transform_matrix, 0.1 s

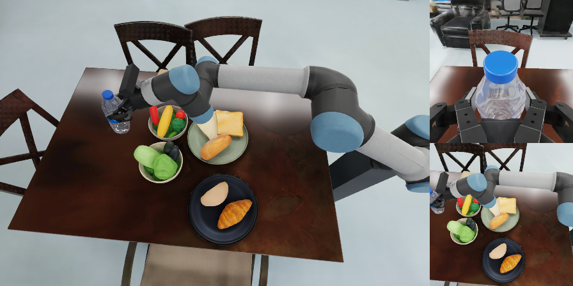R 1047 37 285, 88 3 -47, 3 -100 -1, 59. Camera 695 431 854, 3 -45 -89, -100 -7 0
matrix: 0.472 0.035 0.881 1.047 0.012 -0.999 0.033 0.037 0.882 -0.005 -0.472 0.285; gripper: 0.059

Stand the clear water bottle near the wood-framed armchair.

matrix: 0.477 0.063 0.877 1.035 0.032 -0.998 0.054 0.055 0.878 0.002 -0.478 0.288; gripper: 0.020
